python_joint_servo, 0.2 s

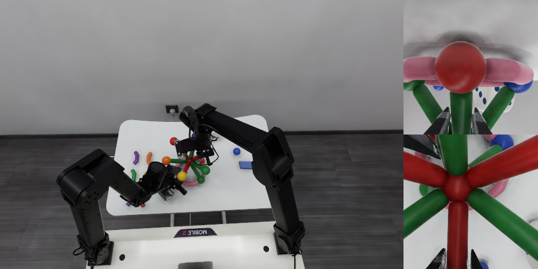R joints 40 120 100 -68 1 -62, 320 -45 137, 0 1 -100, 98 20 0, 17. L joints -40 108 25 47 6 -174, 283 37 57, 53 -60 -60, 75 67 0, 17. Camera -101 -23 925, 54 -2 -84, -5 -100 -1
right.servo_j([0.706, 2.100, 1.737, -1.179, 0.020, -1.088])
right.gripper.move(0.017)
left.servo_j([-0.694, 1.885, 0.437, 0.828, 0.097, -3.031])
left.gripper.move(0.017)

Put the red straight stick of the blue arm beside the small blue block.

right.servo_j([0.695, 2.085, 1.730, -1.187, 0.016, -1.097])
right.gripper.move(0.000)
left.servo_j([-0.698, 1.886, 0.440, 0.817, 0.087, -3.028])
left.gripper.move(0.000)
